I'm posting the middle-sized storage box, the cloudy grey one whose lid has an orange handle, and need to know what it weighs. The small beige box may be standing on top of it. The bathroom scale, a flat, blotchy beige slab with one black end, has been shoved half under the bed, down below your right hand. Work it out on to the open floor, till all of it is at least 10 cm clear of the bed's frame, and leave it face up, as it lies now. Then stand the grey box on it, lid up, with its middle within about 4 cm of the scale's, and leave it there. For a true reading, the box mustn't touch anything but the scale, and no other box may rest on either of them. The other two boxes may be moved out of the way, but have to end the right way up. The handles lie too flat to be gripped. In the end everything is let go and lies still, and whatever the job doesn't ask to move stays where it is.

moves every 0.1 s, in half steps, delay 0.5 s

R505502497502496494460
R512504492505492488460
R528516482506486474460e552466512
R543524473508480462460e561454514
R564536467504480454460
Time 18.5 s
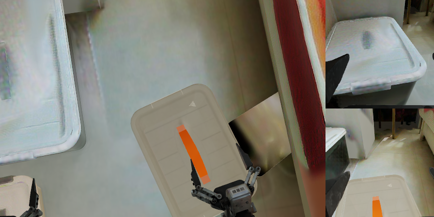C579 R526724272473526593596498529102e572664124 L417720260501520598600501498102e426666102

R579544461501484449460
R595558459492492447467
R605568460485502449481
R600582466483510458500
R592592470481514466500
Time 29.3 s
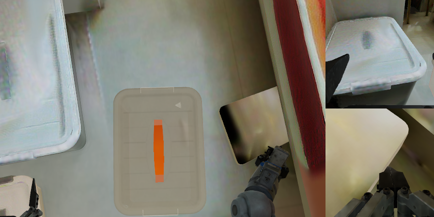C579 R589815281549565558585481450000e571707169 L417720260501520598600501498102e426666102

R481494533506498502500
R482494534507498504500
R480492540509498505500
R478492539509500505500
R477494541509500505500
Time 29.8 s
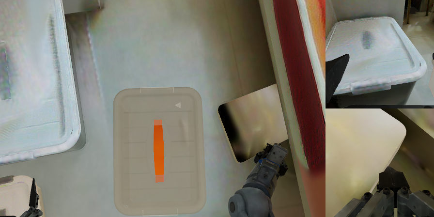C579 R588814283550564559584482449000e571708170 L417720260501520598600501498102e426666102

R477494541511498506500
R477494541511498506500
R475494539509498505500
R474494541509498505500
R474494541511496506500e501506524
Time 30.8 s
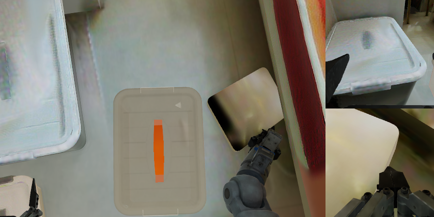C579 R584814296548559565584491447000e568711178 L417720260501520598600501498102e426666102

R474494538508496506500
R473492540508496506500
R473492540508496506500e500504526
R471494538509496508500e501504527
R470494540509494508500
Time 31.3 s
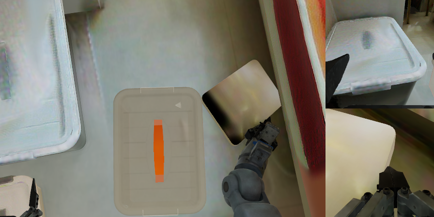C579 R581814304544557569585498448000e568712182 L417720260501520598600501498102e426666102

R468494539508494506500
R500500500500500500500
R500500500500500500500
hold
hold
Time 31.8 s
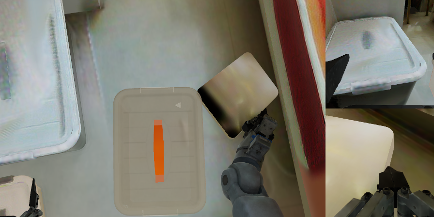C579 R578813311541555573586504448000e568713187 L417720260501520598600501498102e426666102

hold
hold
hold
R501504498
R504510498502498501500
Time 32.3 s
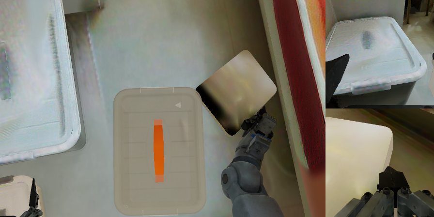C579 R577813312540554574586506449000e568713187 L417720260501520598600501498102e426666102

R499508502
R496502505
R491494511
R488492508
R484492510503500503500
R480492515
R476494519505496504500e504500514
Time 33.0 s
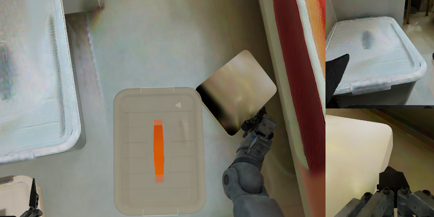C579 R577814312539554575586507450000e567713188 L417720260501520598600501498102e426666102

R473494524505496504500e506500518
R470494530505494504500
R469492531506494505500
R469492531506494508500
R469492531506494508500
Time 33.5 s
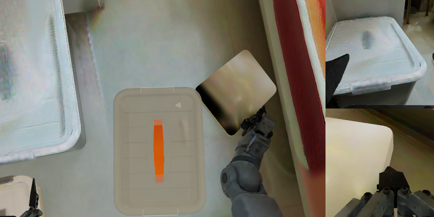C579 R577814313540554574586507449000e567714189 L417720260501520598600501498102e426666102

R469492534508494506500
R469492534509494508500
R471494533508494509500
R472494531506494508500
R471494533506494508500
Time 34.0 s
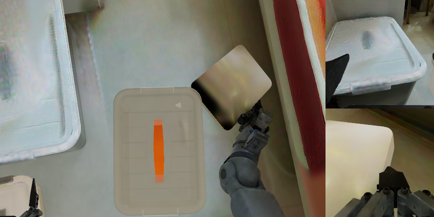C579 R573814318536552577587512451000e567714192 L417720260501520598600501498102e426666102

R500500500500500500500
R500500500500500500500
R494502498
hold
hold
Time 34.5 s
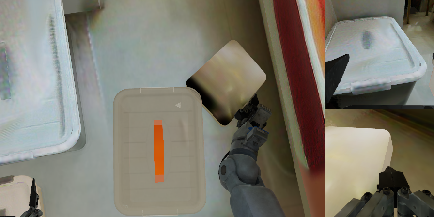C579 R571813322533550580587517454000e566714194 L417720260501520598600501498102e426666102

hold
R503504500500494500500
R505506497502488501500
R503506500502486501500
R497506503500486500500
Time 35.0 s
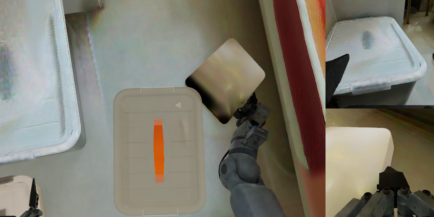C579 R569813323530550581587519455000e566714195 L417720260501520598600501498102e426666102

R493502505500492500500
R491496505
R486494507499498502500
R484492510
R477492515503496503500
R474492520505494504500
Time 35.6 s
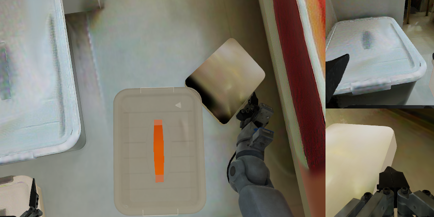C579 R569814324522549584591520464000e569713195 L417720260501520598600501498102e426666102

R471492523503494505500
R470492524505494507500
R468492526505492507500
R471494526505492507500
R471494526505492507500
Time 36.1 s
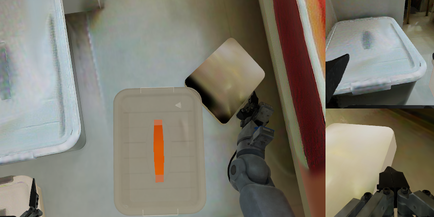C579 R569814325522550584591520464000e570713195 L417720260501520598600501498102e426666102

R473494524504492508500
R470494524505492509500
R471494526506492508500
R474494522505494507500
R471494523504492508500
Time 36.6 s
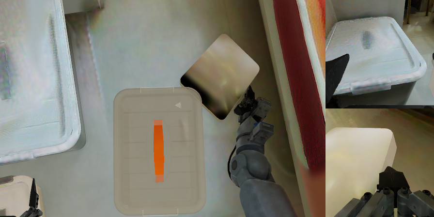C579 R566813329516548586592525469000e569714198 L417720260501520598600501498102e426666102

R468492523502492507500
R470492524501492506500
R469492521501492506500
R468492520499492504500
R468494520499494504500
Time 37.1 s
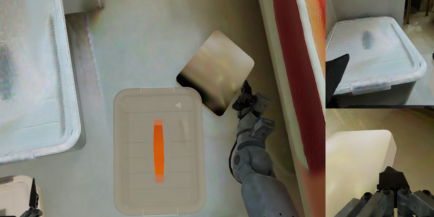C579 R563813333509546588591532474000e568714202 L417720260501520598600501498102e426666102

R467494522498494506500
R462492521499494507500
R462492518501492506500
R463494516501492506500
R463494516499492507500
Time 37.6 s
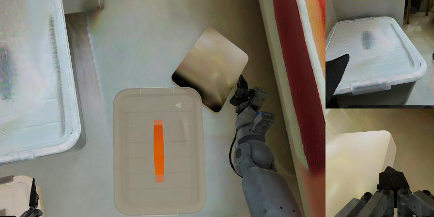C579 R559813337504547588591535477000e568714205 L417720260501520598600501498102e426666102

R460494517498492506500
R460494517498492506500
R462494515499492507500
R463494514499492507500
R461494512498494506500
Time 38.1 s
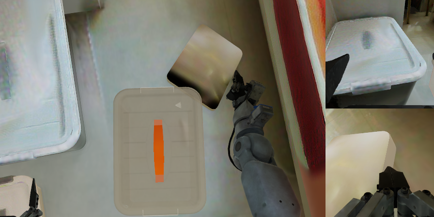C579 R555812340500549587590538479000e567714208 L417720260501520598600501498102e426666102

R459494513498492506500
R457494511499492507500
R454494512499492507500
R460494511499492507500
R457494509499490507500
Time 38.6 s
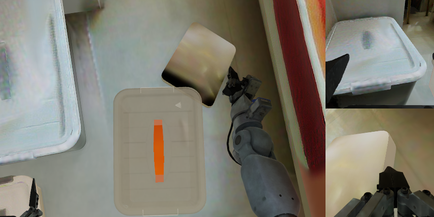C579 R551812343494550586589541482000e567713211 L417720260501520598600501498102e426666102

R457494509499492507500
R460494508498492506500
R457494509498492506500
R454494509499490507500
R455496507498490509500
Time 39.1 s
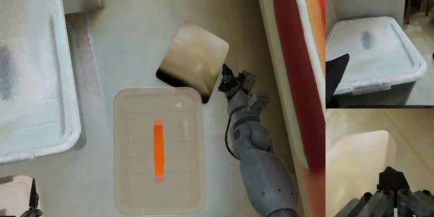C579 R545811345489552585588544485000e566713213 L417720260501520598600501498102e426666102

R457496506496492507500
R457496506498492506500
R455496504498492506500
R459496503498492506500
R463494501501494506500
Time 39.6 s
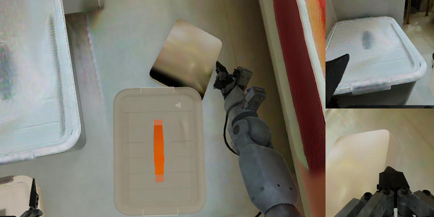C579 R540811347483553583587547488000e566713216 L417720260501520598600501498102e426666102

R469496500501496506500
R474496500
R477496499
R477498499
R477496499
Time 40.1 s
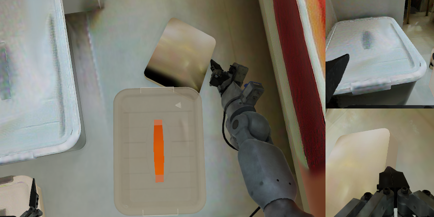C579 R536811348478554581586550490000e565712218 L417720260501520598600501498102e426666102

R477496499
R477498499
R477498499
R497488495500500503500 L503510503501500496460
R515478491500502503500 L506520502502498491460
R535462482502520507500 L513538506504496483460e460520514
R556452473502540510500 L518550507505496478460e449528521
R542446462503548513500 L525570507503498474460
R529442462503550515500 L525582510504496467460
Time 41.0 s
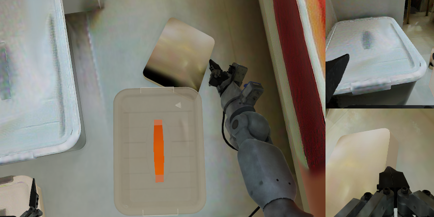C579 R535810348477554581586551490000e565713217 L417720260501520598600501498097e425666102

R518436463500548526500 L531586510499494466468e485550531
R515432463499544533500 L535586508494494469481e477544531
R505432465498538537500 L545582508487498471500
R497436466497532542500e494496451 L546580510483500470500
R484440466493524546500e511492458 L551572511478500474500
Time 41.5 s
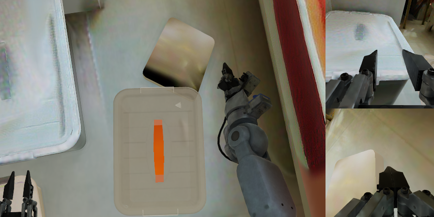C579 R545801342498552585575557467000e565714202 L421731262501516599598482502026e420673106

R475442464489516548500 L554568510471502479500e483532527
R468446461488512550500 L554556516471504484500e472534534
R467452458487510551500 L555544522475508490500
R465464451485508550500e526486465 L558542530478510492500
R468470445485506550500e538482466 L559546535478512495500
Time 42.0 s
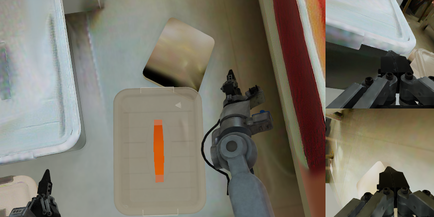C579 R546786334510558581536574443000e558716186 L431753264503525597589456509000e419683113

R470486423483506546500 L555546540484514497500e485554563
R474496406482508544500 L551544542490514500500e478548565
R487510393489512535500e513462412 L540542536493514502500
R505518390495518525500e520448400 L536538532496512502500
R510530397496514515500 L527530524497510500500
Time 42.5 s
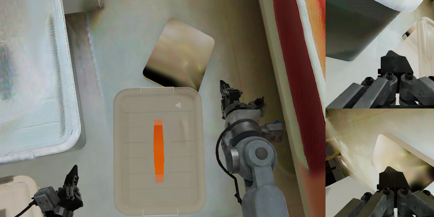C579 R537774322487568572494572431000e560713176 L445769268512548587585449516000e417693122

R508524418498512509500 L526524519497508500500e485518537
R507512451501508506500e525466461 L517518514e482512529
R503508468499504504500e544472481 L511512509500504500500
R500504484 L503506503
R494502492
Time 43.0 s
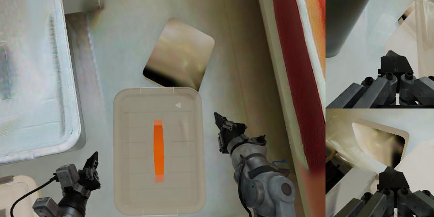C579 R533774302472567568466559427000e563706160 L455778276521554581586450511000e414703135

R496498499
hold
hold
R483500499 L510504500
R467504496 L520508498
